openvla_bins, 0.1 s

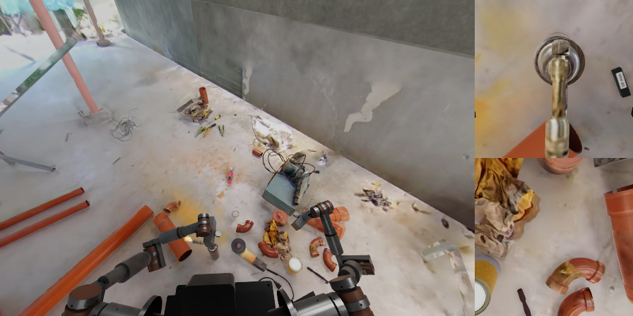R 384 398 1184, 0 46 89, 76 -58 30, 72. L -146 489 1149, 9 68 73, -3 73 -68, 72. Camera 1486, 0 -69 -73

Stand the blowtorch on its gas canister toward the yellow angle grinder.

128 128 128 128 128 128 255 128 131 128 127 128 131 255
